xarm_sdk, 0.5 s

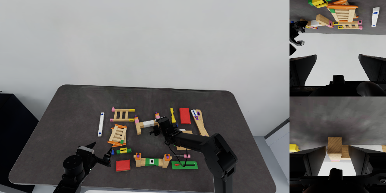R 446 -52 18, 68 19 -71, -27 96 0, 43. L 236 244 173, 88 -31 -36, 30 95 -9, 88. Camera -55 41 886, 66 1 -75, 4 -100 2
right.set_servo_cartesian([446.3, -52.2, 18.3, -179.7, 45.1, -163.9])
right.set_gripper_position(418)
left.set_servo_cartesian([235.5, 243.6, 172.5, -165.7, 67.9, 175.7])
left.set_gripper_position(850)

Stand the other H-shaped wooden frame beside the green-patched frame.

right.set_servo_cartesian([448.8, -52.2, 20.4, -179.7, 45.3, -164.0])
right.set_gripper_position(0)
left.set_servo_cartesian([235.5, 243.8, 172.6, -165.7, 67.9, 175.7])
